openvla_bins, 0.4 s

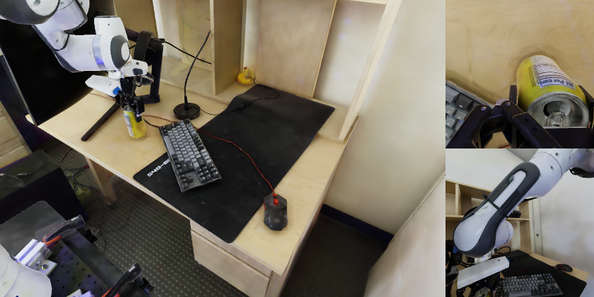R -340 -118 982, 1 78 62, -81 -36 46, 65. Camera 629, 0 -76 -64

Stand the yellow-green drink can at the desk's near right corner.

134 96 95 128 128 128 186
